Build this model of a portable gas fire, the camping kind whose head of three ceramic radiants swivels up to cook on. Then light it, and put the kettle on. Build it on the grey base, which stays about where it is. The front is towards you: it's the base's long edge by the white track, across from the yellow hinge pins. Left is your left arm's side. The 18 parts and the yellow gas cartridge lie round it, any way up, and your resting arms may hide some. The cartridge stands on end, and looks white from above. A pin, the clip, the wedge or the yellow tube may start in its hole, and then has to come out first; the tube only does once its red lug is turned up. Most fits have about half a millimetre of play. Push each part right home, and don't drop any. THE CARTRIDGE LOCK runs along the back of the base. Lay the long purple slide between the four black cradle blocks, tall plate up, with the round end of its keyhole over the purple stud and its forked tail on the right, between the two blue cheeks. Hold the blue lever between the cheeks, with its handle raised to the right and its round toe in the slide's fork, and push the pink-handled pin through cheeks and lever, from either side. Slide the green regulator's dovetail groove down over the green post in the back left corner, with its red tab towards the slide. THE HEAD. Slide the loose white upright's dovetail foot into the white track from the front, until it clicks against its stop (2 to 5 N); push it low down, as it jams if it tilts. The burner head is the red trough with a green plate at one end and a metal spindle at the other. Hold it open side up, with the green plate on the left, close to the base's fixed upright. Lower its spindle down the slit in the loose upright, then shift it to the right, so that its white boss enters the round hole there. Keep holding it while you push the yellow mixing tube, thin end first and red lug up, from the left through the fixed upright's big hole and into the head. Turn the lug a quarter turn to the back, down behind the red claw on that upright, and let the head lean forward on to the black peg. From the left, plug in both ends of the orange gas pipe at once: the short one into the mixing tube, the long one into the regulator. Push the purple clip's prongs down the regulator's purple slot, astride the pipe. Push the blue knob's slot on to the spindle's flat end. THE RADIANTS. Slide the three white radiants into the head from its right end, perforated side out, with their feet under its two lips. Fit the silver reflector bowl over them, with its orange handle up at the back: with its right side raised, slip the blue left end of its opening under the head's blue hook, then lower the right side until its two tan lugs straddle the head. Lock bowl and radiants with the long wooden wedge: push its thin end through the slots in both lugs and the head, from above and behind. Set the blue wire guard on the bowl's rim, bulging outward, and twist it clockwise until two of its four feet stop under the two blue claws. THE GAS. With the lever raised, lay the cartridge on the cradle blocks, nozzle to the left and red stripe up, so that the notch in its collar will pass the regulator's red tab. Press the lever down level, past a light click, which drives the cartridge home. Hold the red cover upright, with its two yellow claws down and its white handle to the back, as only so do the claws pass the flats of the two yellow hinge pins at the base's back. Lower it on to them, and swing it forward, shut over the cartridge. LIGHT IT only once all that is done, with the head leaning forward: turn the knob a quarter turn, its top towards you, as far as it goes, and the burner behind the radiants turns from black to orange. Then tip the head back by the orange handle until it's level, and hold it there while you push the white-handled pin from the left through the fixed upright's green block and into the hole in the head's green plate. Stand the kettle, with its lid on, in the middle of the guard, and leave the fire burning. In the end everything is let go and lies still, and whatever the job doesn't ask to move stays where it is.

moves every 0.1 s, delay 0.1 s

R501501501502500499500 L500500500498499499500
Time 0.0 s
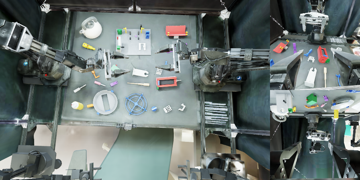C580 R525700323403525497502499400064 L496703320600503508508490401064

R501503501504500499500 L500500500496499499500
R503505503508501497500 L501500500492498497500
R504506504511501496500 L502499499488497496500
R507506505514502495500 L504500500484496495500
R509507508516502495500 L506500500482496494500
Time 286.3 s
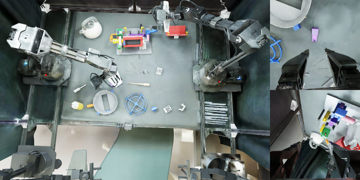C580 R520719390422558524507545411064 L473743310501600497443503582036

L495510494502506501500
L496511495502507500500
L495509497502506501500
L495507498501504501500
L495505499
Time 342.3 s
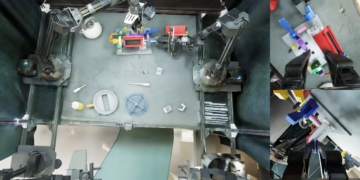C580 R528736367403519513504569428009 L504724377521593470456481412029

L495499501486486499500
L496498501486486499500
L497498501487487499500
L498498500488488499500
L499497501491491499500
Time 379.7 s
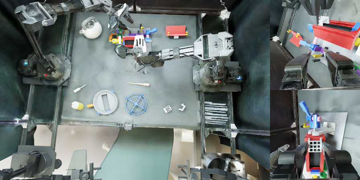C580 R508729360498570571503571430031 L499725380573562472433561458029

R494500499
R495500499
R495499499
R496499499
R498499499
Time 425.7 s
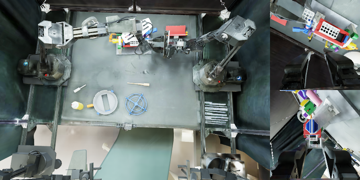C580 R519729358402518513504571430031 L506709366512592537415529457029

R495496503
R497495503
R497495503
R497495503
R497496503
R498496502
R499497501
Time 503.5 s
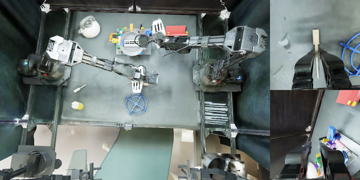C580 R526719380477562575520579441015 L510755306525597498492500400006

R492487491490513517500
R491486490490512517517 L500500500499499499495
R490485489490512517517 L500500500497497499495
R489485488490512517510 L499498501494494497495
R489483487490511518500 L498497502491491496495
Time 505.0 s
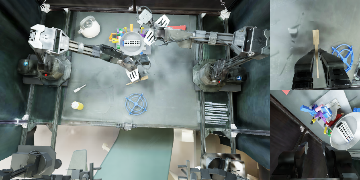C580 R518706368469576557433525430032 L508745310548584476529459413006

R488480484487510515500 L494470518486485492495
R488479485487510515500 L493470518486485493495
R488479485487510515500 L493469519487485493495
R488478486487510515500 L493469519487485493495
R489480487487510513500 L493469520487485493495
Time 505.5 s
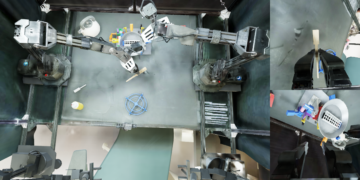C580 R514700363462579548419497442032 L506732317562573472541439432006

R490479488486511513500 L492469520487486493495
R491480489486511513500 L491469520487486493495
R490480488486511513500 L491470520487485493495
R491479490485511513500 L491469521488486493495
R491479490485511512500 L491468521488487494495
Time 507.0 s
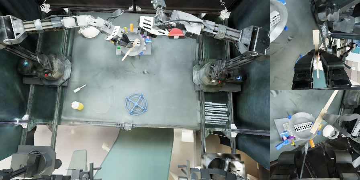C580 R506688352448582523416446500032 L498696338580554476548417472006

R497491498495504504500 L498483512
R497491498496503504500 L499486510
R497492500498501503500 L500490507
R497491500495503504500 L500490507
R496490498491506505500 L500489507
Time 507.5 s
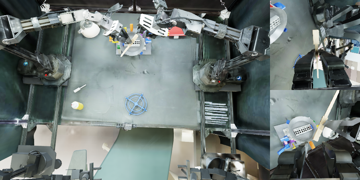C580 R506687350446582519418444510032 L497691341580554476548417472006

R496490498489507505500 L500489508
R496490498487509506500 L500491507
R496491497485511506500 L501494505
R496492498486511505500 L501494504
R497493499487509504500 L502495504
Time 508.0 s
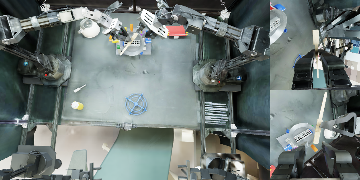C580 R505685349443581511425443533032 L496689342580554476548417472006

R497494500490506503500 L501496504
R497495501493504503500 L502495504
R497497500497502502500 L501497503
R497498500 L501498501
R497498500
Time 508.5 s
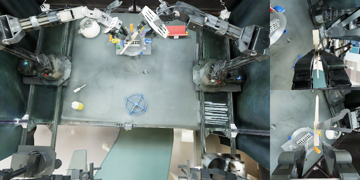C580 R505684349441581506430446547032 L497688343581554476547416471006

R497498500
R497498500
R497498500
R498499501
hold
hold
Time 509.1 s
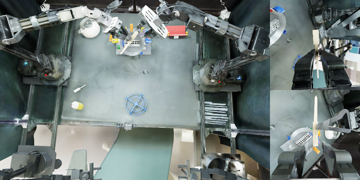C580 R504683349441580507431445547032 L497688343581553476547416471006

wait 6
R499502501
R497503500
R493507501500499499500
R491510501
R491511501501498500500
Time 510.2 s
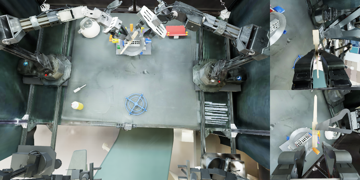C580 R503685350441581506430445546032 L497688343581553476547416471006

R491510499
R493510498
R495509497
R496509496
R496510496
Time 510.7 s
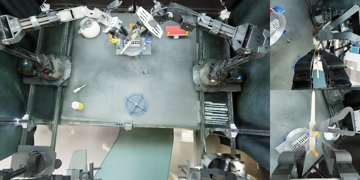C580 R499688351440580507430444545032 L497688343581553476547416471006

R497510496
R498509495
R499507495
R500507495
R501506495
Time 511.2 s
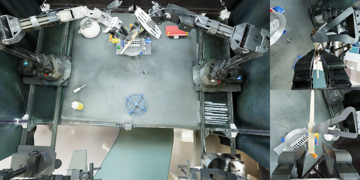C580 R498689351440580507431444545032 L497688343581553476547416471006

R501505495
R501505495
R501505496
R501504498
R501502499
hold
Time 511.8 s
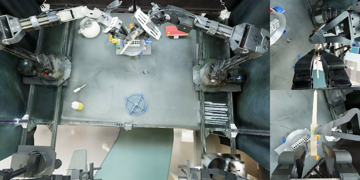C580 R498690350441580506430445545032 L497688343581553476547416471006

hold
R500500500500500499468
R500500500500500500468
R500499500500500500482
R499498500500500501489
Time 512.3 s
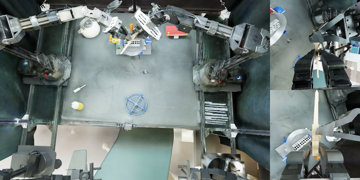C580 R498691350442581506429445545012 L497688343581553477547416471006

R499499500500500500489
R499498500500500501489
hold
R499498500
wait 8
L500500500500500500516
L500500500500500500516
L500500500500500500512
hold
hold
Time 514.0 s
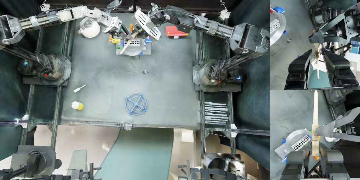C580 R498691350441580506430445545012 L497688343581553477547416471020

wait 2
L498500500
L496498501
L490494502
L485490504
L481489506
L479490506
L483493505
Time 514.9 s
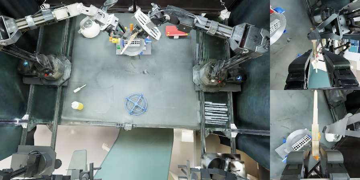C580 R498691350441581506430445545012 L493684344582552476545416470020

L486497504
L491502502
L494503501
L496505501
L496504501
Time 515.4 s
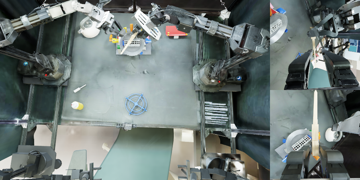C580 R498691350441581506430445545012 L490681345582552476545416470020

L496504501
L496505501
L497503501
L498502501
hold
hold
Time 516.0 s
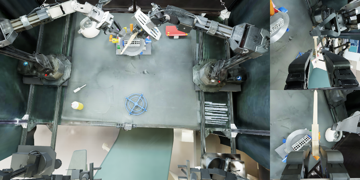C580 R498691350441581506430445545012 L489682345581553476546416471020

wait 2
R502499502501500499490 L500500501501502500500
R503499503501500498490 L500502502502504500500
R507497508504498494490 L499505508505508500500
R509495512507497492490 L499508513507511499500
R512494517510496489490 L498511523509515499500
R514497522512495486490 L497515531510517498500
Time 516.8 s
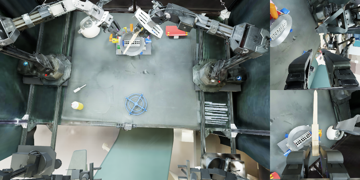C580 R501690352447584509424448539012 L487686348578555471543419460020

R514498524512495485490 L495518535509516498500
R514498525511496486490 L495518536508514498500
R512499522509497489490 L497515530506512499500
R512499523509497489490 L497514530506512498500
R513500525509497489490 L496515532507513498500
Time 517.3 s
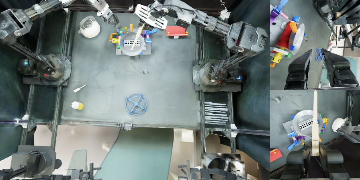C580 R508688360463591519412459525012 L484695362571559462531425442020

R512500524509498489490 L496514530507512498500
R512501529510497488490 L495515532508514498500
R513502532512496486490 L495516532510516498500
R513505536513496485490 L496515528510516499500
R511506537513496484490 L497510522509515499500
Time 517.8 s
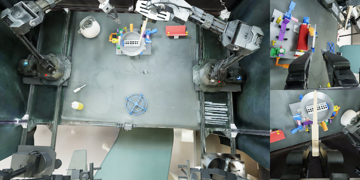C580 R514688370478592531405473513012 L481703376564563455516432428020

R507510537513496484490 L499504513507512498500
R504512537514496485490 L500501507505508498500
R497517536512496487490 L501498504503505499500
R492520533510497489490 L503496502502503499500
R493515524506499493490 L503496501
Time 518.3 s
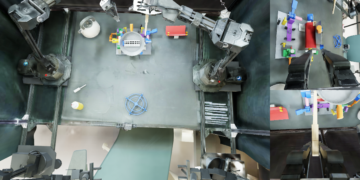C580 R516693384495588547400494501012 L480707380558566452506438422020

R492514518504500497490 L503496501
R491513516 L503496501
R490513515502501499490 L502497500
R492512512 L502498499
R495507510 L501498499
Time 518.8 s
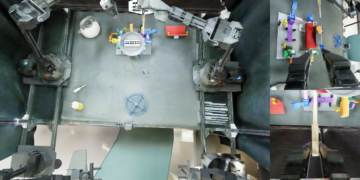C580 R512699390499587550400499499012 L480706381558566452505439421020

R496506507 L501499499
R497505506
R496506505
R496507505
R497506504
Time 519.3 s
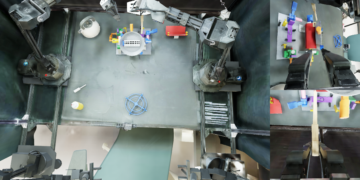C580 R510702392499586550400500499012 L481706381558566452504439421020

R498504502
R499504501
R500504501
R500504501
R501504500
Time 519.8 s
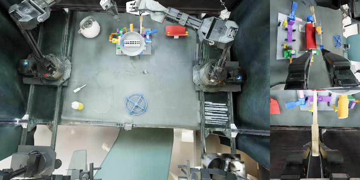C580 R509703392499586551400499500012 L481706381558566452504439421020

R501504500
R501504500
R501504500
R501503500
R501503499
hold
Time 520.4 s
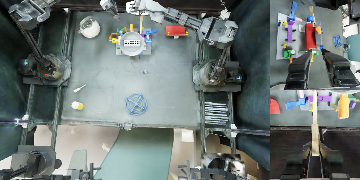C580 R509704392499586551400499500012 L481706381558566452504439421020

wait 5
R499500500 L499501500
R499501500501499500490 L499503500
R498502499 L499505500
R498503498 L498508499
R498503498501499500490 L497509499
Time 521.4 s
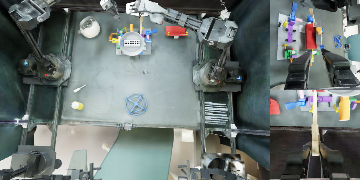C580 R509705392500586551400500500012 L481706381558566452504439421020

R499503499 L497509499
L498506498
R499501499 L498505498
L499504499
L499504499
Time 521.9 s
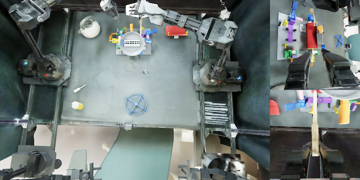C580 R509706391500585552400500499011 L480708381558566452504439421020

L499503499
L499503499
L499502499
L499502500
hold
hold
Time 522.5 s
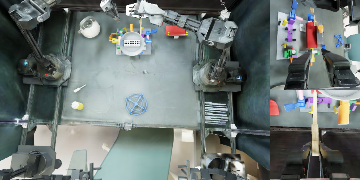C580 R509706391499585552400500499011 L480708380558566452504439421020

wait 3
R501500500
R501500499
R501501498
R501500497
R500500497501500501490
R499498497
R499496498
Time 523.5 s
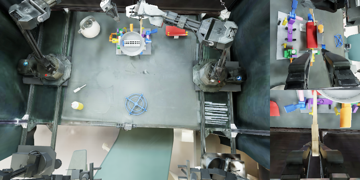C580 R509708391500585552400500500011 L480708380558566452504439421020

R500495498
R500494498
R500495499
R500497499
hold
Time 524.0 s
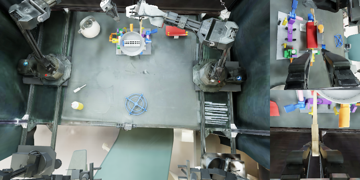C580 R509707390499585553400499499011 L480708381558566452504439421020

hold
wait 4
R501502499
R501502499
R500503497
R499503497
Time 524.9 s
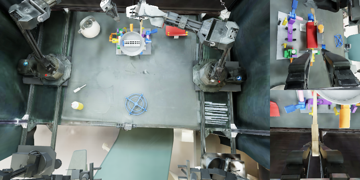C580 R509707390499585553400499500011 L480708381558566452504439421020

R499504496
R499504495
R499505494
R499506494
R499505495
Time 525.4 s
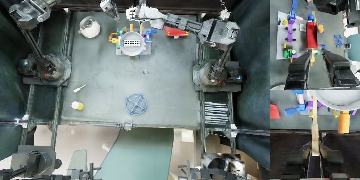C580 R509709388499585553400499500011 L480708381558566452504439421020

R499506495
R500506495
R500506495
R500506495
R500507494
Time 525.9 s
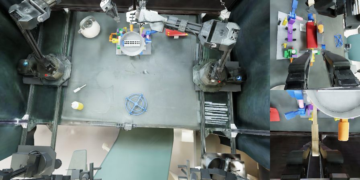C580 R509711386499585553400499499011 L480708381558566452504439421020

R499506495
R499506494
R500507494
R500506494
R499506494
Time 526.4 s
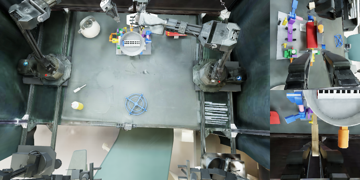C580 R509714383499585553400499500011 L480708381558566452504439421020

R499506495
R499506495
R500506495
R500507494
R500507494
